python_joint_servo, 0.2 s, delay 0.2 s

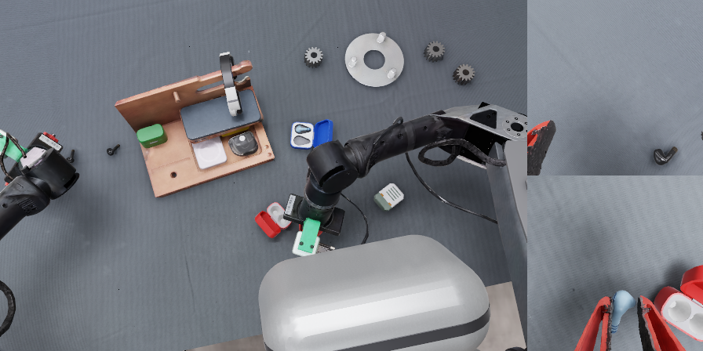R joints 20 160 -62 -6 -81 -53, 265 -29 73, -30 17 -94, 49 87 0, 15. L joints -23 125 -79 56 82 -103, 525 488 104, 45 48 -75, 73 -68 1, 98. Camera 165 84 1024, 24 -5 -97, -21 -98 0
right.servo_j([0.353, 2.789, -1.077, -0.103, -1.415, -0.925])
right.gripper.move(0.015)
left.servo_j([-0.402, 2.175, -1.381, 0.982, 1.433, -1.797])
left.gripper.move(0.098)

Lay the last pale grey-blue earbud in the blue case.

right.servo_j([0.375, 2.775, -1.214, -0.100, -1.344, -0.831])
right.gripper.move(0.000)
left.gripper.move(0.099)
